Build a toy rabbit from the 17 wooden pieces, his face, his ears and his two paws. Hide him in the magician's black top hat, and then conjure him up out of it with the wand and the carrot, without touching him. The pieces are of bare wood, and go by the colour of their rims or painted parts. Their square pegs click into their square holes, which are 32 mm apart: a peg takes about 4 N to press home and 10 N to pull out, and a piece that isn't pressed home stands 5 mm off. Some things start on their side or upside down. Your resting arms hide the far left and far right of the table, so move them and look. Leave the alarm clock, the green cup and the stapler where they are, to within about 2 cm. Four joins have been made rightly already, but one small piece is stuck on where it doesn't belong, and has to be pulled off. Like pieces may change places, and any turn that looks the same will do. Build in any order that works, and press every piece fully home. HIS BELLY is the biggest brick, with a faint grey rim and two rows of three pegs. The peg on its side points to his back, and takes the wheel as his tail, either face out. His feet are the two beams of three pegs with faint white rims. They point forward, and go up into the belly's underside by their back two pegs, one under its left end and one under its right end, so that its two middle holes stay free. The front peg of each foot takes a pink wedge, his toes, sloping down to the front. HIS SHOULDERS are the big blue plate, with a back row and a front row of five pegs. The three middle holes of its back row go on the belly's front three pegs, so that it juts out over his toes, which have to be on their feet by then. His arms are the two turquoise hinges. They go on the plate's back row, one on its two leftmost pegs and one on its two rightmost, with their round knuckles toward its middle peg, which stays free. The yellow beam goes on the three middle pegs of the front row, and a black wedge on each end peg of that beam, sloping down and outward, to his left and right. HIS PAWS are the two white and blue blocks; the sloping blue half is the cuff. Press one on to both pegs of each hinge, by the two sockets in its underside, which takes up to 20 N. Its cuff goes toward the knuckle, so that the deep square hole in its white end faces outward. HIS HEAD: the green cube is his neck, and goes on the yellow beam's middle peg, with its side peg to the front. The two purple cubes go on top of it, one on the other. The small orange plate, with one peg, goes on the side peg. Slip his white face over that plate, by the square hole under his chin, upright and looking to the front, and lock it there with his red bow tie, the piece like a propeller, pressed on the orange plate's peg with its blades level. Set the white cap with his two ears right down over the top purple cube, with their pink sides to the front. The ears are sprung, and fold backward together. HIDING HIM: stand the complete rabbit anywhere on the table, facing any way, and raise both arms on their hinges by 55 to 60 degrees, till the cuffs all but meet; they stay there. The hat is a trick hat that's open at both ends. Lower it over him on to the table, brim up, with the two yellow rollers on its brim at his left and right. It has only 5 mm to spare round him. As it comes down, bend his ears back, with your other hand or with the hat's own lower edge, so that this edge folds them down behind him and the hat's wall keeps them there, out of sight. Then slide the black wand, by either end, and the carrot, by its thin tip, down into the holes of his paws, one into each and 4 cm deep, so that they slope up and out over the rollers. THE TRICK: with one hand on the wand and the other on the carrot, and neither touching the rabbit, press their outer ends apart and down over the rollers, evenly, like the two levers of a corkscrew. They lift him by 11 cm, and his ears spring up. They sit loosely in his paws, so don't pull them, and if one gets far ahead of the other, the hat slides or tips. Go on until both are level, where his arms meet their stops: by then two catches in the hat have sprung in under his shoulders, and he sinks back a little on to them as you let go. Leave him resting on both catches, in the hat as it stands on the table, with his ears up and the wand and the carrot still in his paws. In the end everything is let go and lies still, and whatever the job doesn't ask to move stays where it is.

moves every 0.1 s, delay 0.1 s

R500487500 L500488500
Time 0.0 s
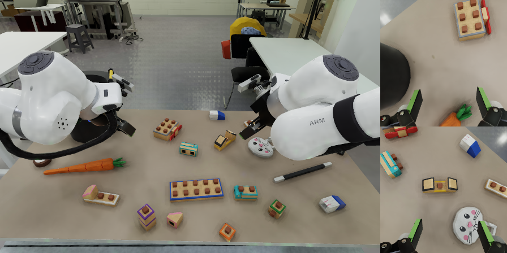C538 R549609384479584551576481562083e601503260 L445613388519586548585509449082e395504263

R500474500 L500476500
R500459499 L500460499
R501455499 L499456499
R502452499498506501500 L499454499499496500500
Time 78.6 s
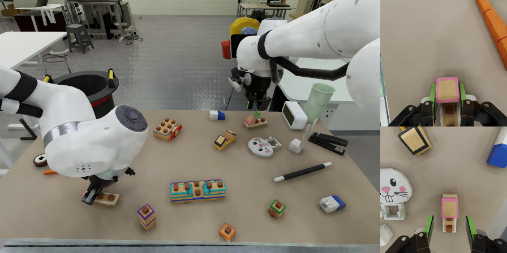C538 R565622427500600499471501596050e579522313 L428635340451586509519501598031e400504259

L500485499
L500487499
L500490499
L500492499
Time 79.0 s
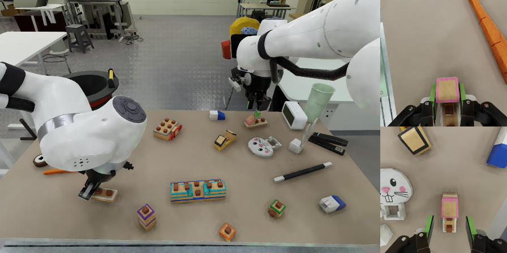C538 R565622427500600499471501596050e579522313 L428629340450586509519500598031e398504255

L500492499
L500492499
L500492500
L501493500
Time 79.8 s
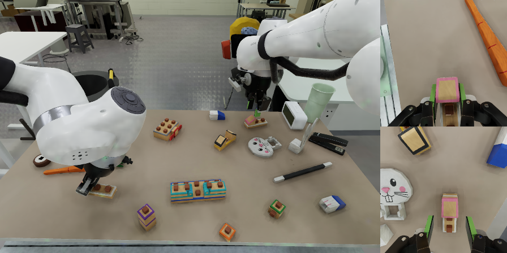C538 R565622427500600499471501596050e578523313 L428625340450586509519501598031e397505253

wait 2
R500509501 L509495504497507498490
R500518501 L517491509494515495490
R500524501 L521488512493517494490
R499522500 L519489511493516495490
R499515500 L521491511494517495490
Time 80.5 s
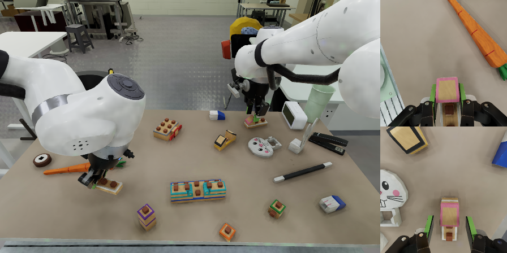C538 R566630427501600499471501596050e577525315 L436621344459590511542508591031e395505253

R500513501 L522493512494517494490
R500509501 L521495513495517495490
R499506500 L522497513495517495490
R499502500501500501460 L523498513496518495490
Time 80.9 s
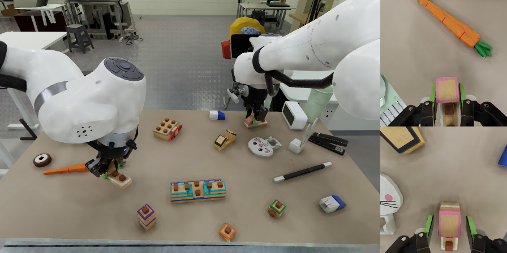C538 R566634427501600499471501596050e577526316 L445618349469594514565510575031e395504256

R499501500501500501460 L522498513496518495490
R500500499500500500460 L522498513496518495490
R499499499500500500462 L523499513497518495490
R499499499500500500469 L523500514498518496490
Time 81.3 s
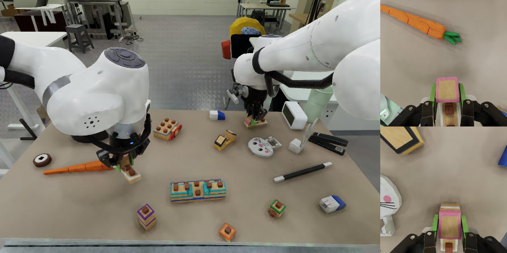C538 R565634427501600499471501596032e577526316 L455617354480597516584508554031e396504260

R500500500500500500469 L522501513498518496490
R501496500500500500469 L523500513498518496490
R500492500 L523501513498518495490
R500485500 L523501513499518495490
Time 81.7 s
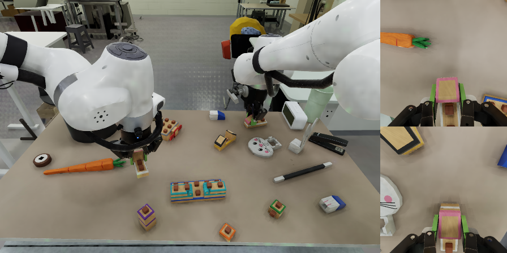C538 R565633428500600500471500596032e577525316 L464617359491598518596504528031e398504265

R500481499 L523502513500518496490
R501479500 L522501514501518496490
R500479499 L523502513501518496490
R500488500 L523502513501518496490
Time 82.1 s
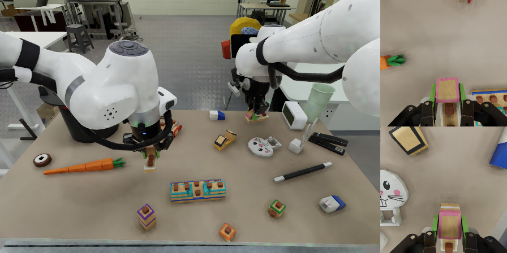C538 R565625428500600500471500596032e578523314 L474617364502598520600498500031e400504270

R500497499 L523503513501518496490
R501502500 L523503514502519496490
L522503514503519496490
L523503513503518496490
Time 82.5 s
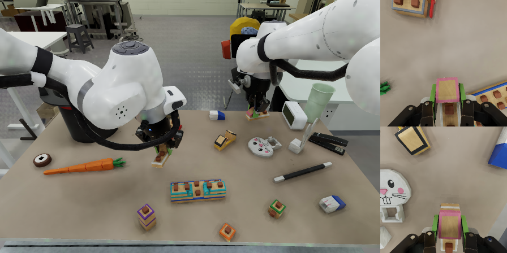C538 R565624427500600499471501596032e579523314 L483618368513597521596493472031e404505275

L523504513503518496490
L523505514504518496490
L522506514505517496490
L522507513505517496490
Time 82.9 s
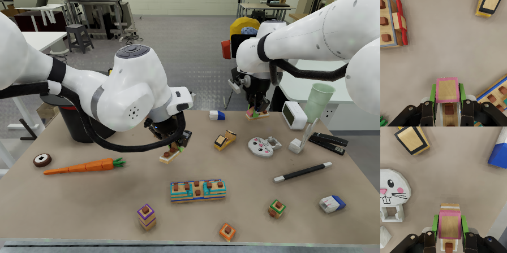C538 R565624427501600500471501596032e579523314 L493620373524595522584491446031e409506280

L522507513506518497490
L522510513506518497490
L522511512506517496490
L521513512507517496490
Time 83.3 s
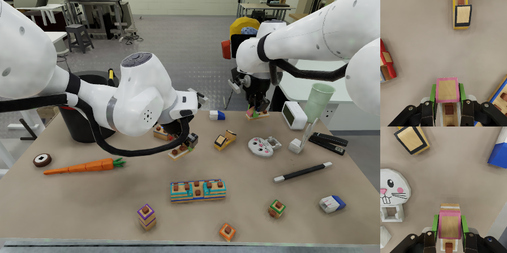C538 R565624427501600500471501596032e579523314 L501623378534591522566494425031e414508286

L519513512508517496490
L512508507504509498490
L507510505503506498490
L505511504504507499490
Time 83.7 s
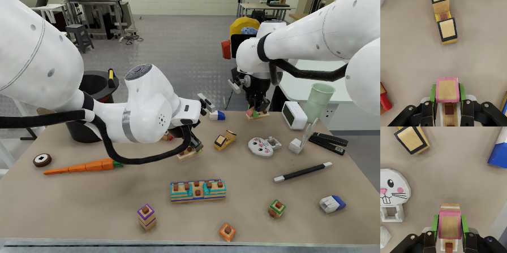C538 R565624427501600499471501596032e579523314 L507627380541588523552498414031e419511291

L504516504503507498490
L504514504503505499490
L503508503502502499490
L502508501
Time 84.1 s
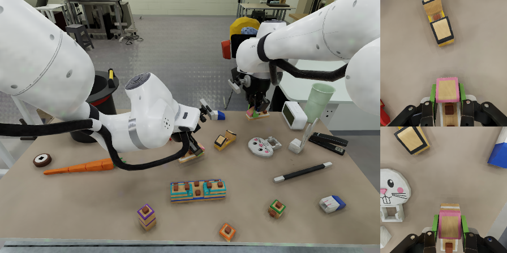C538 R565624427501600499471501596032e579523314 L508632381544587523545501411031e421513294

L501507501
L500506502
L500505502
L501505501
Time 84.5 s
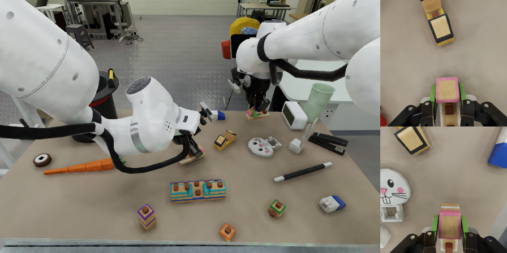C538 R565624427501600499471501596032e579523314 L508635381544587523545501411031e422514295

L501504501
L501503501
L500503502
L500503502
